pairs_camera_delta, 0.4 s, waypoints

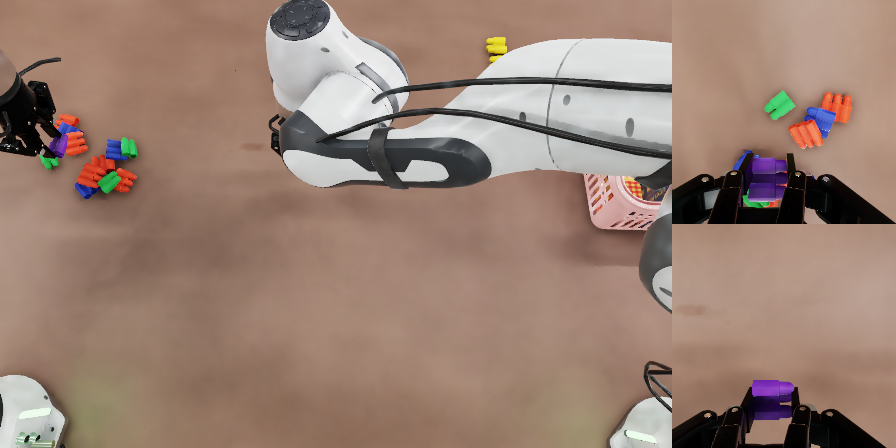R -35 -103 901, 1 36 93, 100 -2 0, 36. L -512 -145 922, 0 38 93, 16 -92 37, 36. Camera 892, 0 -38 -93

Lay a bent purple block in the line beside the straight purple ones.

R: position x=-1 y=+4 z=-4 rotation rx=-1.6 ry=-0.3 rz=+0.7 grip=-36 | L: position x=+1 y=+4 z=-7 rotation rx=-0.2 ry=-0.1 rz=-0.2 grip=-36
